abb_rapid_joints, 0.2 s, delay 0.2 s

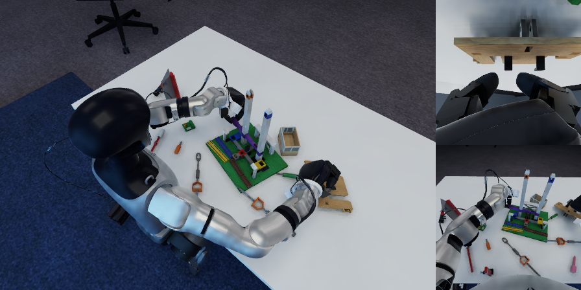R joints -37 -69 49 30 -63 -3 -24, 391 -348 72, 49 -53 -69, 74 67 0, 23, tips -13 69 128, -13 99 126, -49 43 59. L joints -67 15 -50 34 31 37 -33, 405 28 66, -14 -15 -98, 95 -31 -9, 15, tips 6 71 125, 7 92 131, 46 40 57. Camera -106 -358 794, 43 39 -81, 67 -74 0
T_ROB_R: MoveAbsJ [-37.1,-69.3,48.9,29.6,-63.4,-3.2,-24.4], vmax, fine, tool0;
T_ROB_R: g_MoveTo 22.6;
T_ROB_R: Set_thumb [-12.6,68.7,128.3];
T_ROB_R: Set_index [-12.9,99.1,125.8];
T_ROB_R: Set_middle [-49.1,43.0,59.4];
T_ROB_L: MoveAbsJ [-66.6,14.6,-50.2,33.9,30.8,36.6,-33.0], vmax, fine, tool0;
T_ROB_L: g_MoveTo 14.7;
T_ROB_L: Set_thumb [5.7,70.7,124.6];
T_ROB_L: Set_index [6.9,92.2,130.7];
T_ROB_L: Set_middle [45.7,40.0,57.4];

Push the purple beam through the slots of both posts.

T_ROB_R: g_MoveTo 28.1;
T_ROB_R: Set_thumb [-12.5,69.5,128.2];
T_ROB_R: Set_index [-12.8,98.7,125.7];
T_ROB_L: MoveAbsJ [-66.5,13.1,-50.8,33.1,31.5,39.2,-33.1], vmax, fine, tool0;
T_ROB_L: g_MoveTo 0.0;
T_ROB_L: Set_thumb [5.6,70.8,124.5];
T_ROB_L: Set_index [7.1,92.8,130.9];
